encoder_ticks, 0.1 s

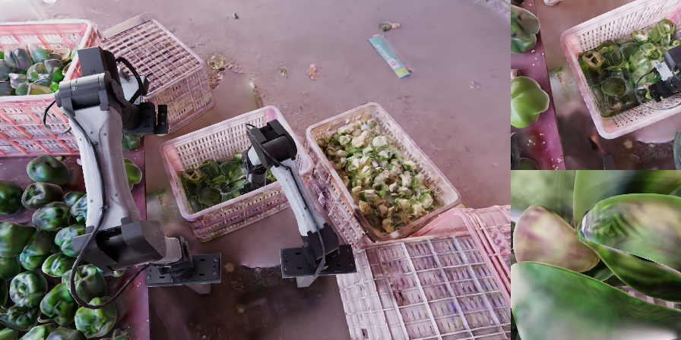R joints 23 159 85 -25 -7 0, 316 -38 114, -20 4 -98, 36 -93 -11, 97. L joints 12 78 98 -83 6 12, 280 233 665, 47 -1 -88, -3 -100 -1, 98. Camera -180 -18 1202, 51 -1 -86, -6 -100 -2
2309,3860,3014,1758,1972,2054,97,2186,2930,3168,1101,2115,2184,98

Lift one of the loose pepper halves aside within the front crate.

2306,3859,3022,1756,1964,2061,98,2186,2930,3168,1101,2115,2184,98
